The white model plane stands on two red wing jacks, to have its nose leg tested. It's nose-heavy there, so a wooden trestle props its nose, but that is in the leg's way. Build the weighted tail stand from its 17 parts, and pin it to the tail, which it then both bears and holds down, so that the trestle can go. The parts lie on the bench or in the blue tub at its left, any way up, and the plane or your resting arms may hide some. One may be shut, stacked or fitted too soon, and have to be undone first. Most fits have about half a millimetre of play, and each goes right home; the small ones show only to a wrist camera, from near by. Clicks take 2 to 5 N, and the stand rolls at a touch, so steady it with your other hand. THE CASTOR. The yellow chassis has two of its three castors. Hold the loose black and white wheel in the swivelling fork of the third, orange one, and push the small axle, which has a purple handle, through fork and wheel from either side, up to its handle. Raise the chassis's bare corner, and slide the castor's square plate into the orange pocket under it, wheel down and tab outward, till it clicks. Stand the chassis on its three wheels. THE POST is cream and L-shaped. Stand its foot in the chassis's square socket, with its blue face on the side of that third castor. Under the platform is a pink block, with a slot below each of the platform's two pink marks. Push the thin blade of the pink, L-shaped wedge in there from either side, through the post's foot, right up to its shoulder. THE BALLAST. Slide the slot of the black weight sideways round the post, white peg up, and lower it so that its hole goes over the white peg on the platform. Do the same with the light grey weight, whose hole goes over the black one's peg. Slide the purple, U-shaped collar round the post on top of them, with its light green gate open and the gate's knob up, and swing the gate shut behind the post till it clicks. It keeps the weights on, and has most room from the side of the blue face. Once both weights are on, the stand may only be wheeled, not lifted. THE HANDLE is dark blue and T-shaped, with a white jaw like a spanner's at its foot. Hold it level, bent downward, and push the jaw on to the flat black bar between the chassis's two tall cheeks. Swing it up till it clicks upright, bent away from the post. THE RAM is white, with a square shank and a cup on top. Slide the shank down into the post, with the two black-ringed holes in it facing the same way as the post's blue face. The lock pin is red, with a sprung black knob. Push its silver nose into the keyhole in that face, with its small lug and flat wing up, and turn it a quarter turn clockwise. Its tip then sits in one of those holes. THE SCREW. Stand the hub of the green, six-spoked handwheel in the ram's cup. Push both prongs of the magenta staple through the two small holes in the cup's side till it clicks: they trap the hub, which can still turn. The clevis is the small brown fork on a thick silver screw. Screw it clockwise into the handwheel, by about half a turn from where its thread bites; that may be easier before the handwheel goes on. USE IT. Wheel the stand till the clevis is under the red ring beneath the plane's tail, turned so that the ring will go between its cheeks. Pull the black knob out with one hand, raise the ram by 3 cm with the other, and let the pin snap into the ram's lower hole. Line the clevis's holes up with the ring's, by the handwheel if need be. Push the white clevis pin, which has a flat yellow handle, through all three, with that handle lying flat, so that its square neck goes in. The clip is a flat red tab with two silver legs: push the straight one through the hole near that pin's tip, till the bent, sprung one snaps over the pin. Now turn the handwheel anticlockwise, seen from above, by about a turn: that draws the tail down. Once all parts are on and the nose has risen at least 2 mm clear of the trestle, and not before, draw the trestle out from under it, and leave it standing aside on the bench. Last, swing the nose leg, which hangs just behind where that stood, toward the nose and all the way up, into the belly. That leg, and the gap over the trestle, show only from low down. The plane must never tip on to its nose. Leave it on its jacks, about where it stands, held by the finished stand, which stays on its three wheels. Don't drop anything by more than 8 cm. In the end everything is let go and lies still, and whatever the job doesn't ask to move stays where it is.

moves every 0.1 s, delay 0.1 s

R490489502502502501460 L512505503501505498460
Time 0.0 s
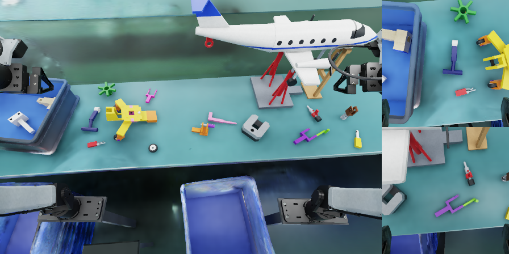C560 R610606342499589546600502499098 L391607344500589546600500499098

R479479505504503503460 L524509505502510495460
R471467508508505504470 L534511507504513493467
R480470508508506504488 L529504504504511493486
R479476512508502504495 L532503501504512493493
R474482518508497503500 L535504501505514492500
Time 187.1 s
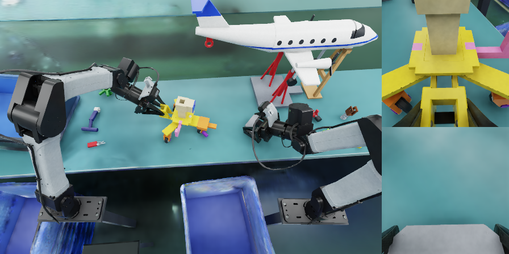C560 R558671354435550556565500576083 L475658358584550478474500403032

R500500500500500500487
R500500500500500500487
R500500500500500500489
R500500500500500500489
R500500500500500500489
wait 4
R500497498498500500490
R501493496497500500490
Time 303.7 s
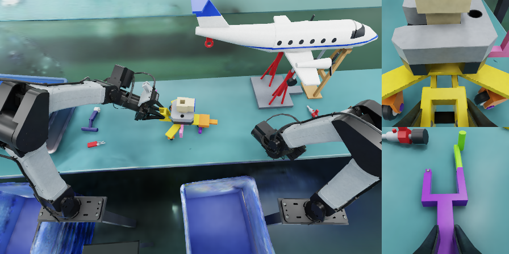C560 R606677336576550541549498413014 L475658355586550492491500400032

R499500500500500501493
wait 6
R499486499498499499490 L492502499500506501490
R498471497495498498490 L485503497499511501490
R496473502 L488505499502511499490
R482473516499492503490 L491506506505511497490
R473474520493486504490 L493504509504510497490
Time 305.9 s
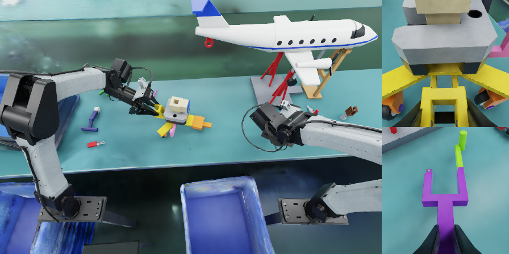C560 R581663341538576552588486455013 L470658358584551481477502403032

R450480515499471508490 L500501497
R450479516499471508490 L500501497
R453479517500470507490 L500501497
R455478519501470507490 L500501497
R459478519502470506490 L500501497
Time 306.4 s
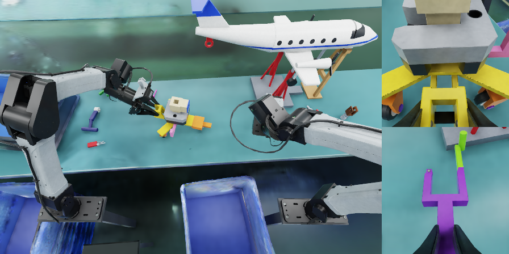C560 R564659345510581558599496488013 L470658358584551481477502403032

R460477519503470505490 L500501497
R465478518504471505490 L500501498
R466479516505470505490
R469481514505470505490
R470481512506470505490
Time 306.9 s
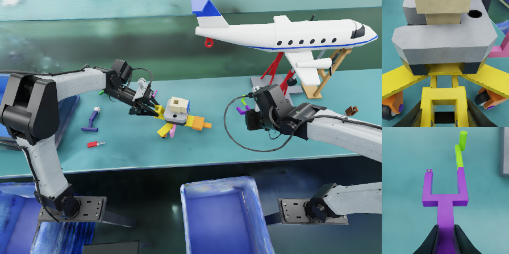C560 R552655350483580558597504524013 L470658357584551480477501403032

R470480510507470505490
R470481507508470505490
R471483504508470506490
R473485501508470506490
R474489497507470506490
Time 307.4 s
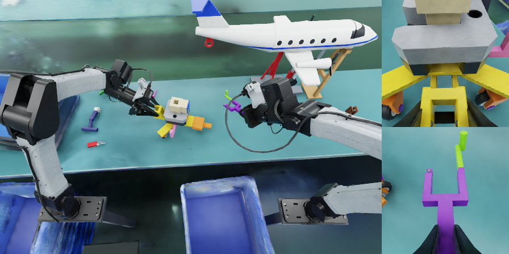C560 R544650352459573554583506555013 L470658357584550480477500403032

R475493493507470506490
R477496490507470507490
R479501486506471506490
R482504483505471506490
R482503482506471507490
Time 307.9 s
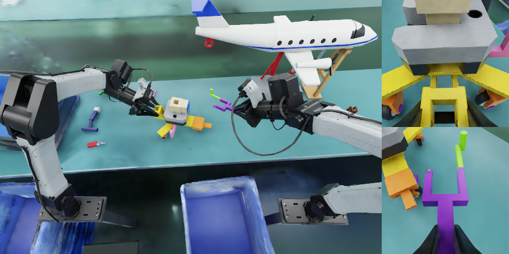C560 R537646351436563543559505581013 L470658357584550480477500403032

R485501484507473508490
R486500484508475508490
R487502487505480506490
R487503490503485504490
R487503493502490503490
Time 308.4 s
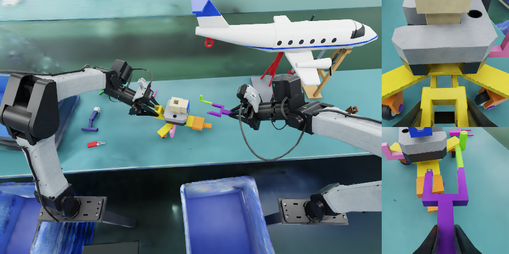C560 R533645346421554529534500594014 L470658357584550480477500403032

R487502496502492503490
R487504496501493502490
R489506496499494501490
R491504496499495501490
R492502496499496501490
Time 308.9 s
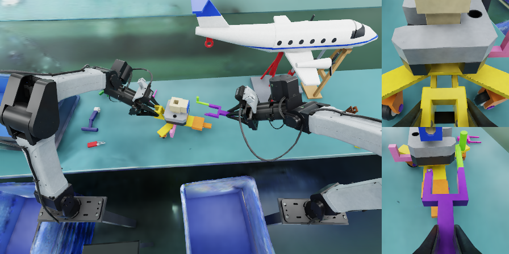C560 R531645346418551526529498596014 L470658357584550480477500403032

R492502497499497501490
R492502497499497501490
R492502497499497501490
R494502498
R496500500
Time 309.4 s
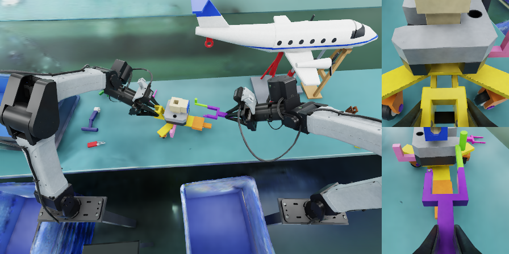C560 R530646345417551523527499596014 L470658357584550480477500403032

R498498501
R499497501
R499497502
R499497502
R499497502
R499497502
R499497502
R499498501
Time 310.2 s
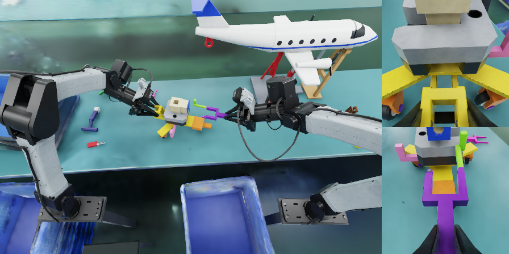C560 R529646345417551522525499597014 L470658357584550480477500403032

R500499501
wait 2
R497500502
R494501504500499500490
R491502505
R490502505499499500490
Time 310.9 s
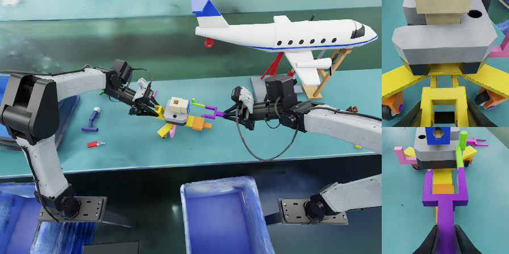C560 R528646346416550522525499597014 L470658357584550480477500403032

R489501504
R488501504
R487501504
R488502504
R493502505499503500490
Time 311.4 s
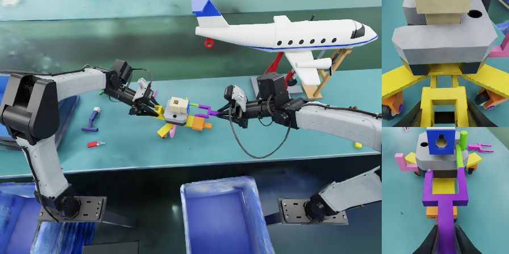C560 R522646347415549519521499598014 L470658357584550480477500403032

R495502505499504499490
R495502505498504499490
R494503505498503499490
R494503504498503499490
R495503504499503499490
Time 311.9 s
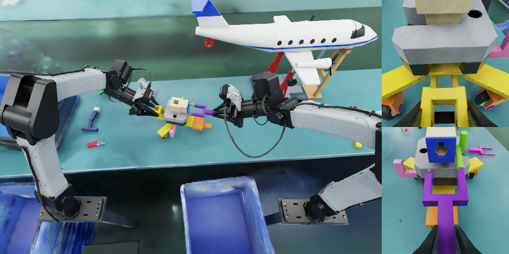C560 R519646347415549519521499598014 L470658357584550480477500403032

R496502504499503499490
R496502504499503499490
R498502503499503499490
R499502503499503499490
R501502503499503499490
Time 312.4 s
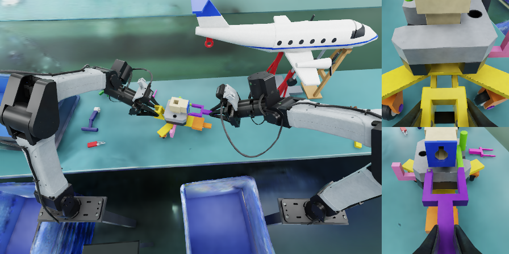C560 R517646348415549520522499598014 L470658357584550480477500403032

R501502503
R501502503
R501502503
R501502502
R501502502
hold
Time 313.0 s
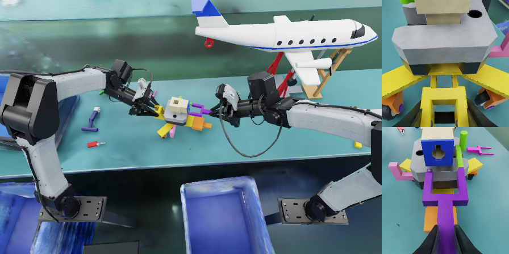C560 R517646348416550521524499597014 L470658357584550480477500403032

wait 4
R499500499
R498501499499499500490
R497501499
R496500500
R495498499
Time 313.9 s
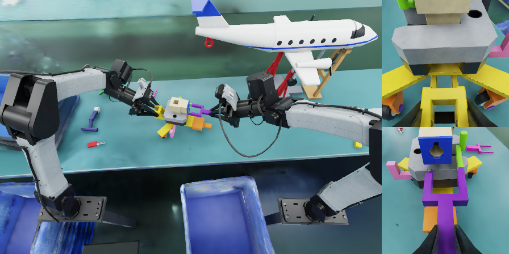C560 R516647349416551521524500597014 L470658357584550480477500403032

R495498500
R496499500
R496499501
R497500501
R497501500
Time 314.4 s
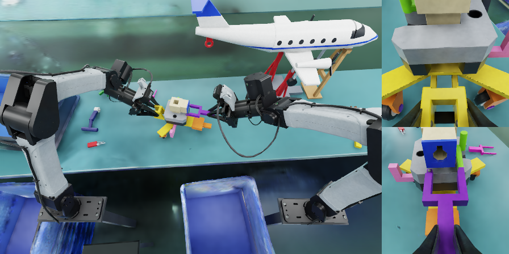C560 R515647348416550520523500597014 L470658357584550480477500403032

R498502500
R498503499
R499503498
R500503497
R500503497
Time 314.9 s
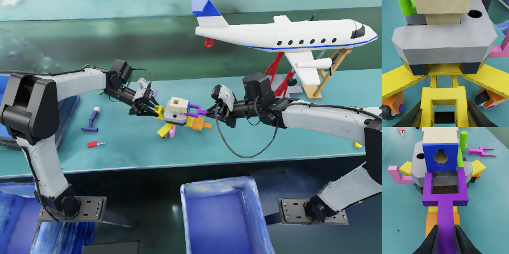C560 R514647348416550520523500597014 L470658357584550480477500403032

R501503496
R501503497
R502504497
R502503497
R502504497
R502504497
R502504497
R502504497
R502503497
